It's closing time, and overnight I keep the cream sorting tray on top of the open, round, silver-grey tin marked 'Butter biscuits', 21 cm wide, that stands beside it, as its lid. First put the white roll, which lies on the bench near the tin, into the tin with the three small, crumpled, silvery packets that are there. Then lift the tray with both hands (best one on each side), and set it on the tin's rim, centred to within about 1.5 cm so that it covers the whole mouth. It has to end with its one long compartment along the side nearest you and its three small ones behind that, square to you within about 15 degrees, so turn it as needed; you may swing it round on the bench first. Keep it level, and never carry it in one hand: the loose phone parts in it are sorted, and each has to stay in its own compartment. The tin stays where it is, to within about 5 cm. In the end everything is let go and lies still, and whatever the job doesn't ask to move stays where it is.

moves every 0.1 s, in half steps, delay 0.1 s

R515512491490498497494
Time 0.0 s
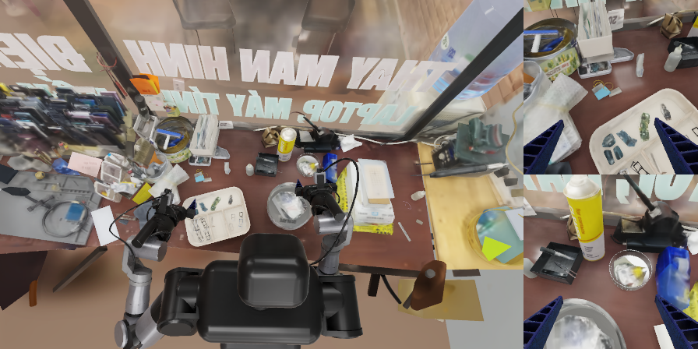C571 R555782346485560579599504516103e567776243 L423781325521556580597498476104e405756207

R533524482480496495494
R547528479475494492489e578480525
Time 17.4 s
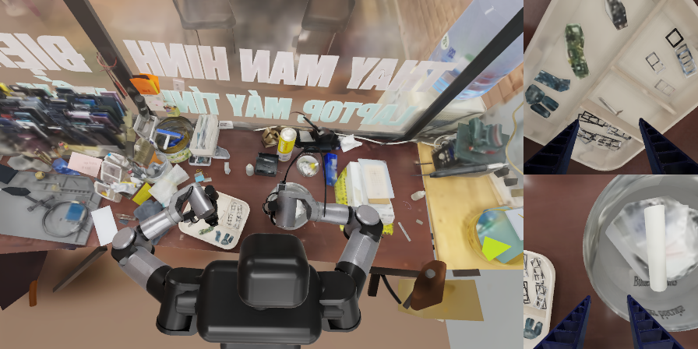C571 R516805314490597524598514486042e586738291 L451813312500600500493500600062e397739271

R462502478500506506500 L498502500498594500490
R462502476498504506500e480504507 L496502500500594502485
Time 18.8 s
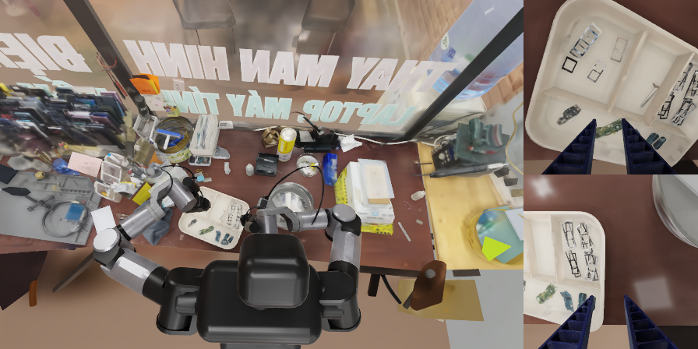C571 R489806300477594525591530471034e570745292 L433813317515599505599484501031e387725265

R465508480498504506500 L433502516505526490500
R473520484498504504500 L435502516505526490500
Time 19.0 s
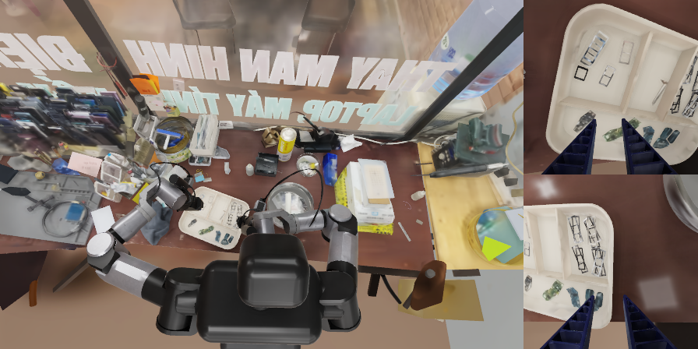C571 R486807298476594525590531469034e568747292 L427812319521598505597480489031e385723263

R481530489500504504500 L437502516505524490500
R491522493 L458502509504512496500
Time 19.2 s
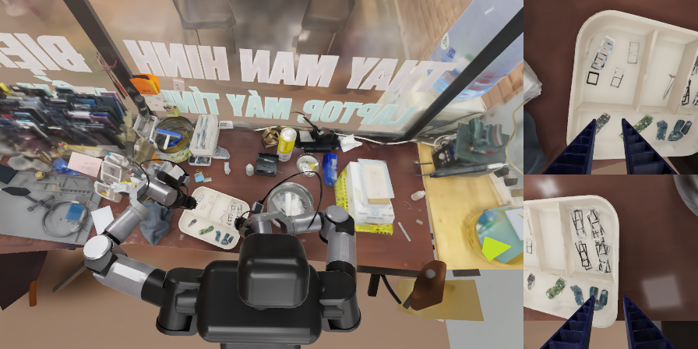C571 R484810297475593525589533468034e567749291 L421812321524597506595477480031e385722262

R498520494 L466502506502510496500
R496522498 L466502506504516494500
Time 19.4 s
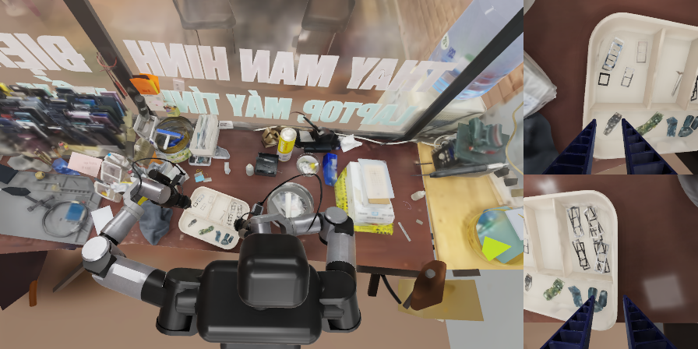C571 R484812297475593525589533468034e567750290 L419812321527596506593476474031e384722261

R500522498 L460504507504510496500
R498516500 L470504504502508496500
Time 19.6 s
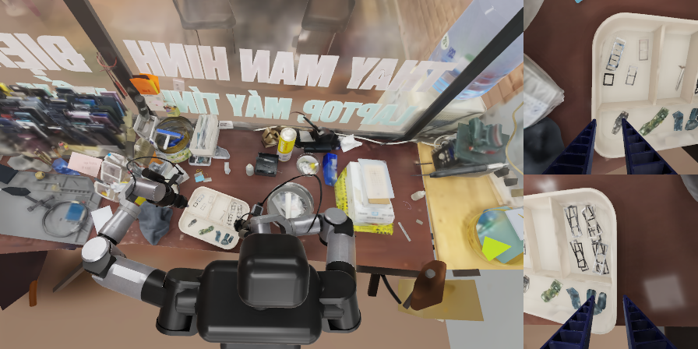C571 R484814297475593525589533468034e567750290 L415812322529596506592474469031e384723261

R500514500 L482510503
R500510498 L492516501498502498500
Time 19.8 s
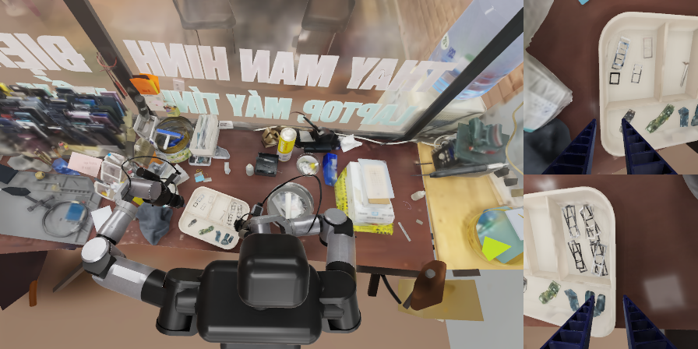C571 R484815297475593525589533468034e567750289 L414813323529595506591474469031e385723261

R500508498 L496516498
R498508500 L496514498
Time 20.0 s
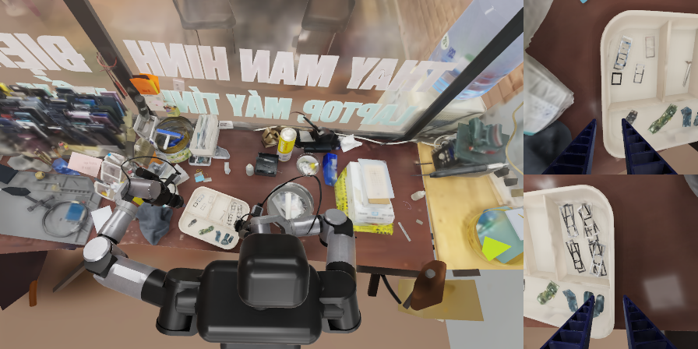C571 R484816297475593525589533468034e567751289 L414814323530595505591473468031e385724261

R498508500 L496512498
R498506500 L496512498
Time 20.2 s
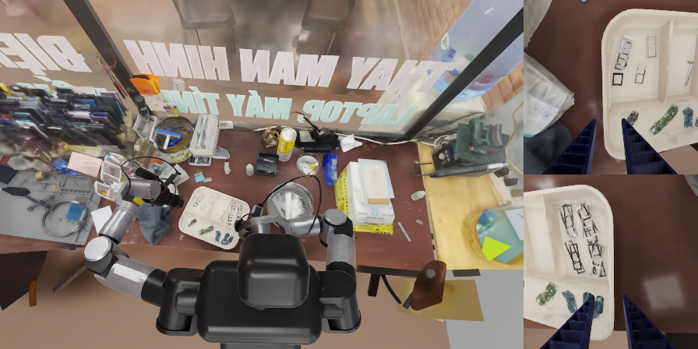C571 R484816297475593525589533468034e567751289 L414815323530595505591473468031e385725262

R500506500 L496514498500500500500
R500504500 L496512498
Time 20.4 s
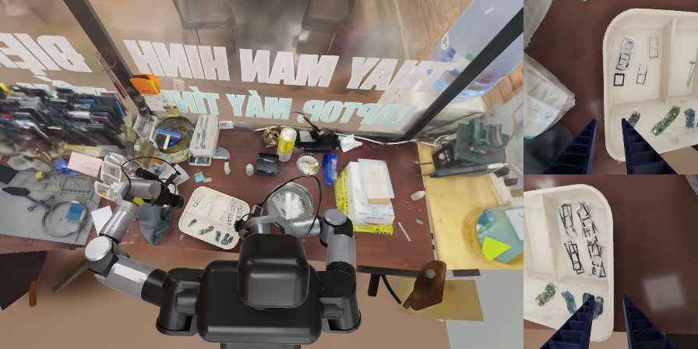C571 R484817297475593525589533468034e567751289 L414816323530595505591473467031e385726262

R500504500 L496508496
L496506496
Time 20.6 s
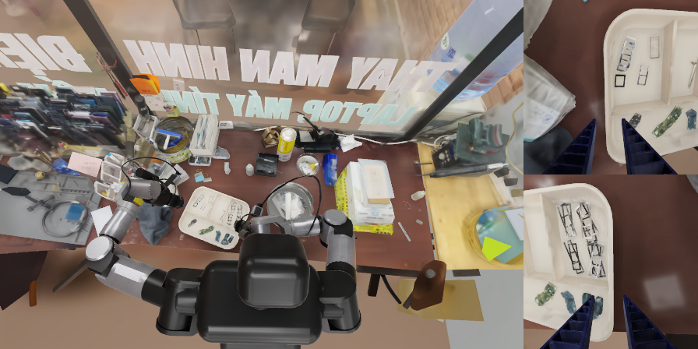C571 R484817297475593525589533468034e568751289 L413816323530595505591473467031e385726262

L498504496
L498504496
L498504496
L498504496
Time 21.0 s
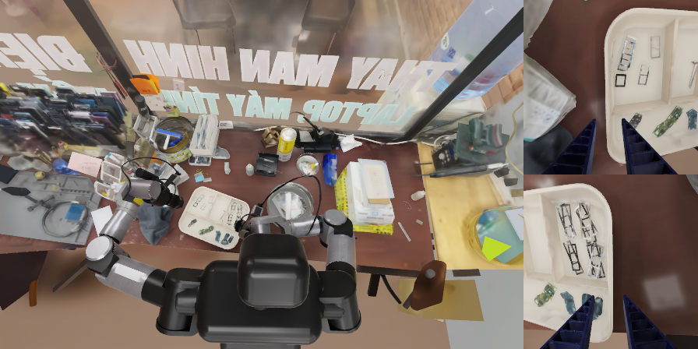C571 R484817297475593525589533468034e568751289 L413817323530595505591473467031e385726262

hold
hold
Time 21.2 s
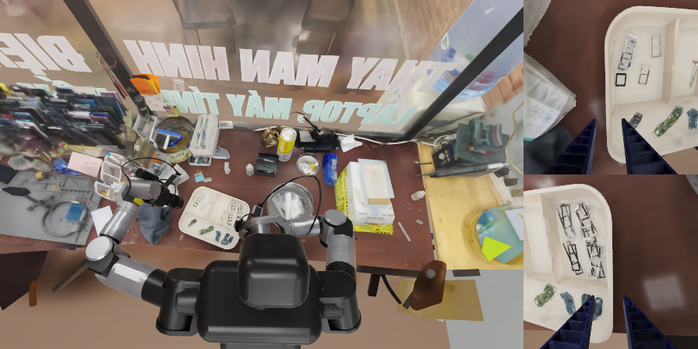C571 R484817297475593525589533468034e568751289 L413817323530595505591473467031e385726262

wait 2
R494516504 L506516506
R491532511 L513534509500502500500
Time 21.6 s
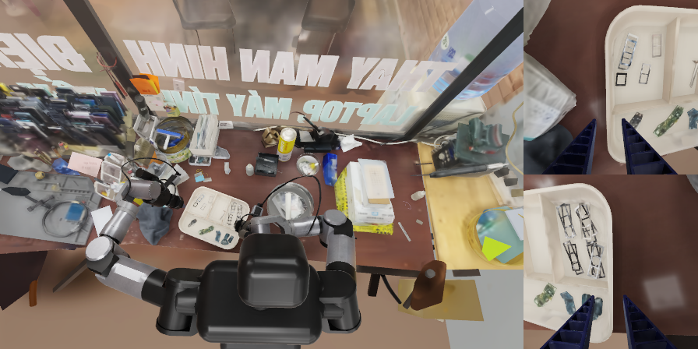C571 R483818297474593525589533468034e567752288 L413819323530595505591473468031e386727262

R491544513 L517542509
R491544515500502498500 L513540507
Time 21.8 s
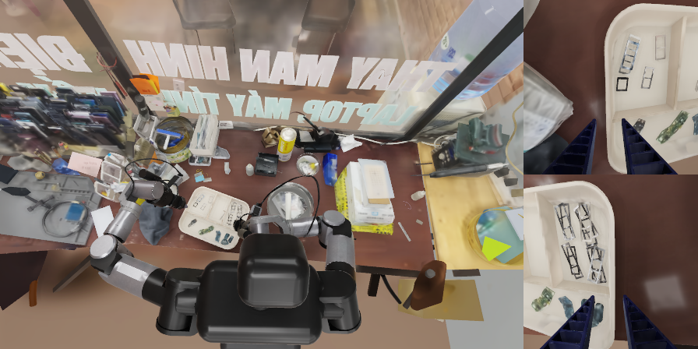C571 R482823299474593525589533468034e566753287 L415823324530595505590473467031e388730263

R497528508 L508524505
R498520506 L506518506
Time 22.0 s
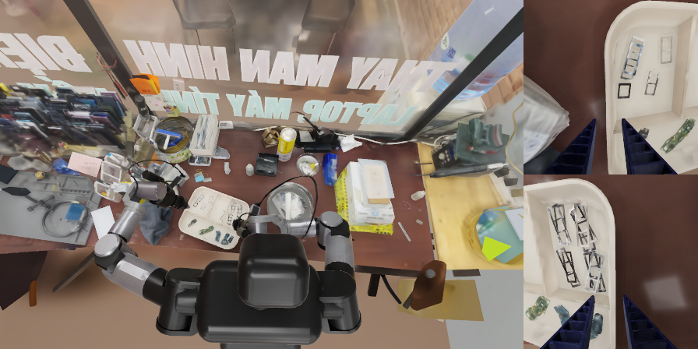C571 R481826300475594525589532468034e565754287 L416827324530595504590473467031e389733264

R494524506 L508520505
R496516502498502500467 L506512502500502500469
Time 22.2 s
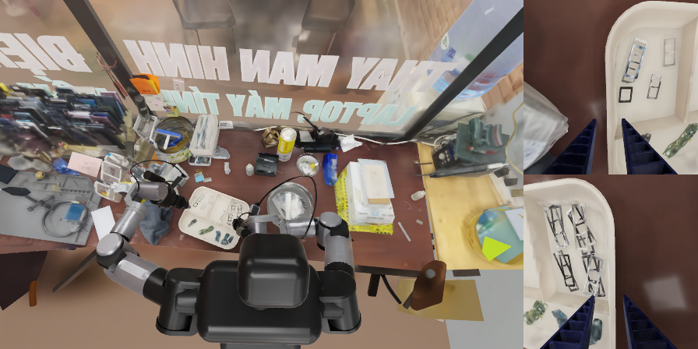C571 R481828300475593525589532468034e564754286 L417829324530595504590473467031e390734265

R500504500498502500467 L502502502500500500469
R500500500500500500483 L500498504502500500484
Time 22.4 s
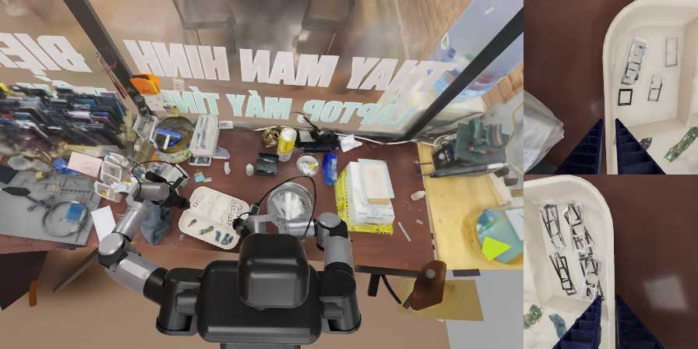C571 R481829300476594525589532467007e564755286 L417829324530595504590473467009e390734265

R500498502500500500495 L500498504502500500491
R500498502500500500495 L500498502502500500491
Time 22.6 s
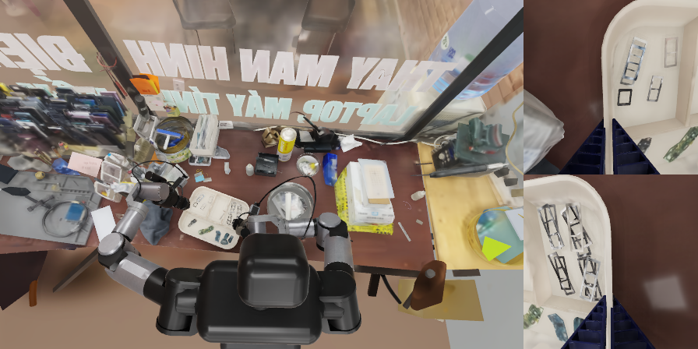C571 R481829300476594525589532467007e564755286 L417829324530595504590473467009e390734265

R500498502500500500495 L500498502500500500491
R500486502 L500486502
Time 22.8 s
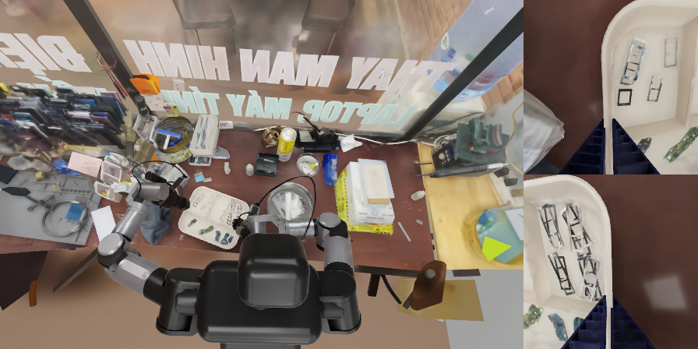C571 R481829300476594525589532467007e564755286 L417829324530595505590473467009e390734265

R500472502 L500472502
R500468502 L500466504
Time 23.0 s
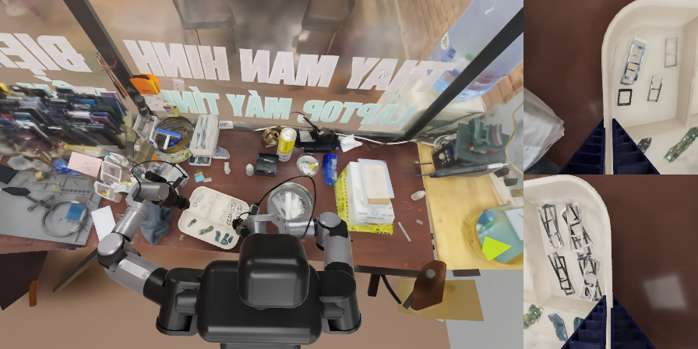C571 R481827300476594525589532467007e564754287 L417827324530595504590473467009e389733265

R500472502 L500470504
R500484500 L500482502
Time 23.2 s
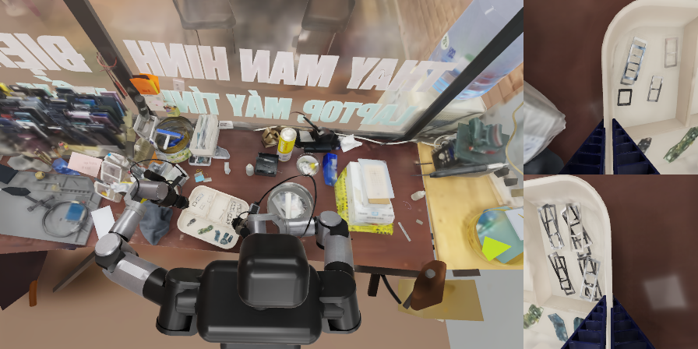C571 R481824300476594525589532467007e564753288 L417824324530595504590473467009e388731264

R500494502 L500492502
L502496502
